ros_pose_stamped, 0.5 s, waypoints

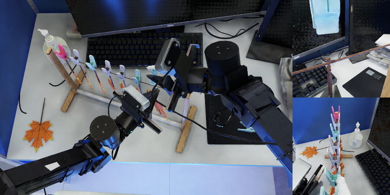R 325 19 357, 29 89 -35, 95 -31 -1, 16. L 326 18 242, 77 -64 -2, -64 -77 0, 2. Camera 7 -19 987, 38 8 -92, 5 -100 -6
right_pose: {position: {x: 0.3245, y: 0.0186, z: 0.3574}, orientation: {x: -0.667, y: -0.481, z: -0.459, w: 0.336}}
right_gripper: {position: 0.0157}
left_pose: {position: {x: 0.3264, y: 0.0184, z: 0.2417}, orientation: {x: 0.671, y: -0.243, z: 0.659, w: 0.238}}
left_gripper: {position: 0.0024}

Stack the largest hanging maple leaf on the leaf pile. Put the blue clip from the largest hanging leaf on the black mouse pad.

right_pose: {position: {x: 0.3255, y: 0.0188, z: 0.3546}, orientation: {x: -0.670, y: -0.480, z: -0.456, w: 0.335}}
right_gripper: {position: 0.0000}
left_pose: {position: {x: 0.3264, y: 0.0182, z: 0.2420}, orientation: {x: 0.671, y: -0.243, z: 0.659, w: 0.238}}
left_gripper: {position: 0.0000}
